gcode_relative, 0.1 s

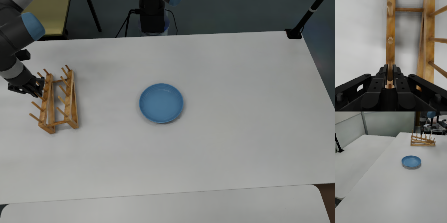R 658 -428 134, 1 -2 -100, -26 97 -2, 9. Camera 1078 87 864, -42 0 -91, 0 100 1

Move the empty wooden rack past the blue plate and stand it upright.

G91 G1 X0.0 Y0.0 Z-0.9 A0.0 B0.0 C0.0 S0.0
